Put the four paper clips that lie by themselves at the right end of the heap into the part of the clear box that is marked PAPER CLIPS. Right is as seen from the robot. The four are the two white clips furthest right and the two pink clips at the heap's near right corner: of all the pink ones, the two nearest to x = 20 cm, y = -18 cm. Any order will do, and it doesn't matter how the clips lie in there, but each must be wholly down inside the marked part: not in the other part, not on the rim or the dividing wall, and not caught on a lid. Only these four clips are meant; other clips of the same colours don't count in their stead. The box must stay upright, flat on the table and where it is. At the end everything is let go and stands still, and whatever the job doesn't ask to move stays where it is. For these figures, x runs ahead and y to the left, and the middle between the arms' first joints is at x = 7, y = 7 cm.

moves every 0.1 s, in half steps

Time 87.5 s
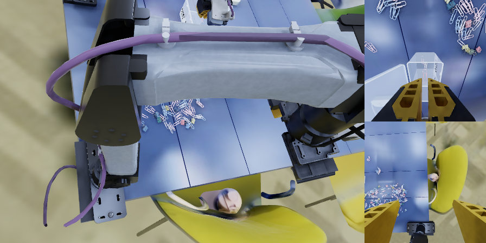C557 R586583290544589511522501402093 L574635416500600499401500484006

L498538510
L498536510
L496538510
L494540510504500506500
L494542510504500506500
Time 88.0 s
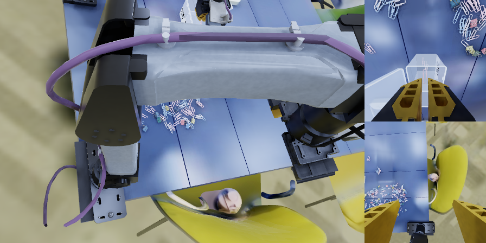C557 R586583290544589511522501402093 L575638416502600499401501484006

L494540510504500506500
L492536510504500508500
L492532510504500508500
L492530510504500508500
L490530512504500508500
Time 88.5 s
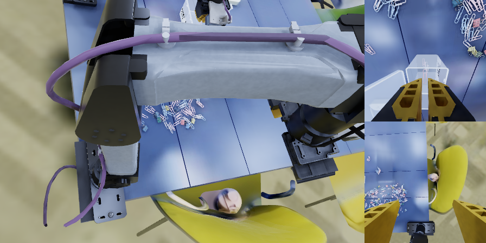C557 R586583290544589511522501402093 L575639416502600499401502484007

L490530510504500508500
L490528510504500508500
L494522508502500508500
L496520506502500506500
L496518504
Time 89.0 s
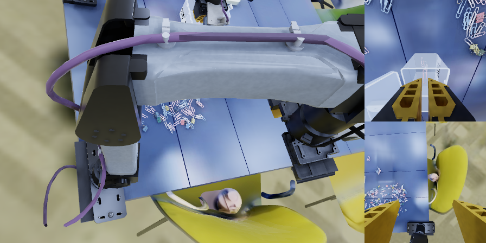C557 R586583290544589511522501402093 L574642418500600500401500484007

L498512502
L498506500
hold
hold
hold
L500500500500500500506
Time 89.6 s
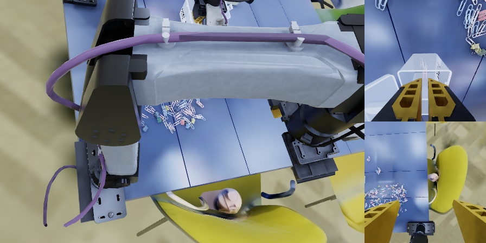C557 R586583290544589511522501402093 L574643418499600500401499484007

L500500500500500500506
hold
hold
hold
hold
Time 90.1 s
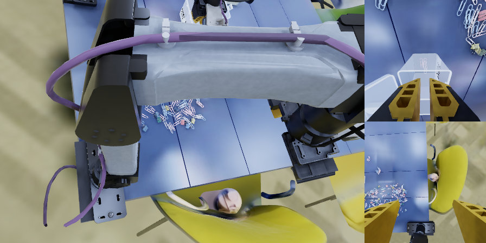C557 R586583290544589511522501402093 L574643418499600500401499484012

L500488498
L500476500
L500458500500500500509
L500440500500500500509
L496422498500500500505
L490412500
L476398501500500504512
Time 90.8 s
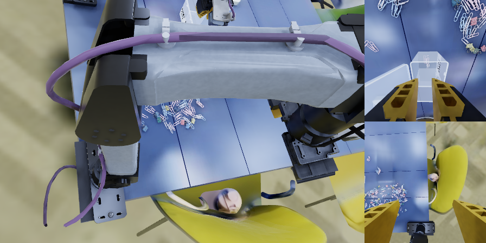C557 R586583290544589511522501402093 L576634417501600500401501484023

L466386499500500504512
L456386497500500504540
L448386498500500504539
L444394498500498502540
L446398496500498500526
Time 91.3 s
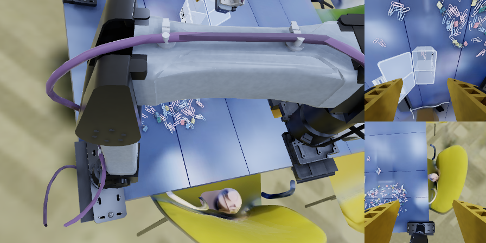C557 R586583290544589511522501402093 L573621418498600501401498484085

L450412496500498498514
L456422493
L464438495
L472446495
L478452497
